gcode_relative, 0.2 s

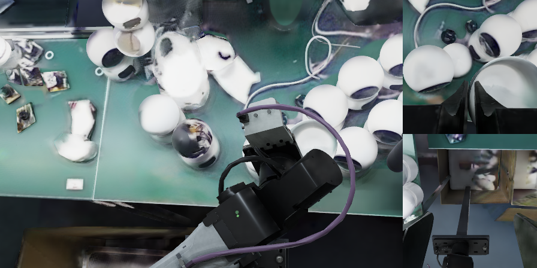R 279 -391 311, 49 -1 -87, -2 -100 0, 87. L 187 236 206, 80 1 -60, 19 -95 25, 7. Camera -2 215 1060, 23 19 -95, 4 -98 -18

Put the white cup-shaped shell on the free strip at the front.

T2 G91 G1 X-19.6 Y-4.2 Z-7.8 A1.9 B1.2 C-4.0 S0.0
